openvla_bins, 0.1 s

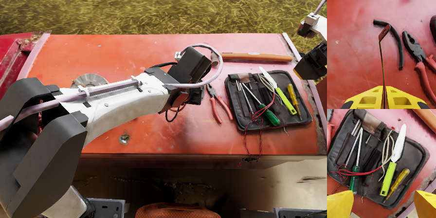R 377 -116 515, -17 21 96, 78 -56 26, 63. L 80 -56 611, 31 -9 95, 95 13 -30, 2. Camera 613, -2 -42 -91

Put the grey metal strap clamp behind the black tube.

128 128 128 128 128 128 171 131 108 137 124 133 138 0
